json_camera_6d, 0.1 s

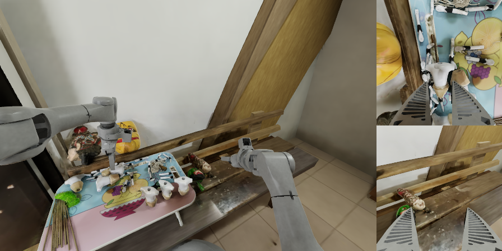R 250 181 831, 0 18 98, 100 1 -1, 119. L -392 198 791, -18 83 52, 35 55 -76, 53. Base. Camera 640, 0 -87 -50
{"right": {"position": [0.250, 0.181, 0.831], "rotation": [0.010, -0.983, 0.184, 1.000, 0.009, -0.006], "gripper": 0.119}, "left": {"position": [-0.392, 0.198, 0.791], "rotation": [0.921, -0.043, 0.388, 0.346, 0.549, -0.761], "gripper": 0.053}, "base": [0.000, 0.000, 0.000]}

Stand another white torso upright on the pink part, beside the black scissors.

{"right": {"position": [0.249, 0.181, 0.831], "rotation": [0.011, -0.983, 0.186, 1.000, 0.010, -0.006], "gripper": 0.119}, "left": {"position": [-0.390, 0.193, 0.793], "rotation": [0.925, -0.059, 0.376, 0.342, 0.565, -0.751], "gripper": 0.053}, "base": [0.000, 0.000, 0.000]}
